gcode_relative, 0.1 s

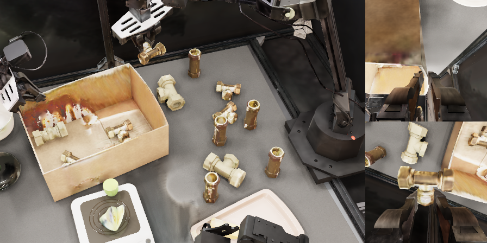R 297 -74 185, 19 0 -98, -40 91 -8, 18. L 271 194 123, 14 -67 -73, 98 19 1, 6. Camera -609 108 1022, 61 -19 -77, -29 -96 0

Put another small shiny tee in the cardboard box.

T1 G91 G1 X-5.9 Y22.6 Z-7.1 A-0.1 B-0.1 C-3.3 S0.0
T2 G91 G1 X0.0 Y0.0 Z0.0 A0.0 B0.0 C0.0 S0.0
